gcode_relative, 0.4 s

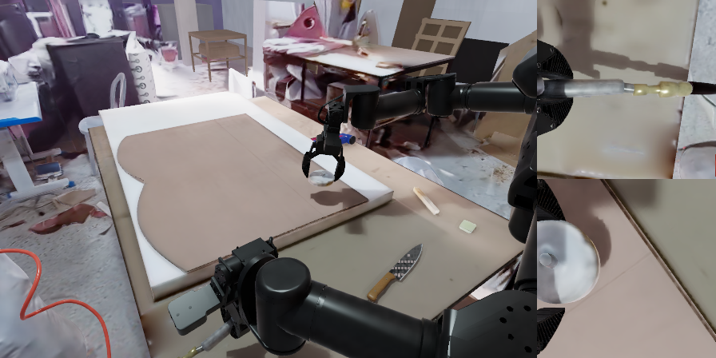R 551 -22 137, 8 5 -100, 85 52 9, 90. L 429 557 105, 25 -4 -97, 93 -27 26, 21. Camera 129 820 716, 52 -67 -53, -79 -61 0

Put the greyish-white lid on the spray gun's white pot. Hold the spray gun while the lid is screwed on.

T1 G91 G1 X-0.9 Y0.9 Z1.8 A0.0 B-0.1 C0.2 S48.9
T2 G91 G1 X-0.1 Y-0.1 Z0.5 A-0.2 B-0.1 C0.0 S0.0
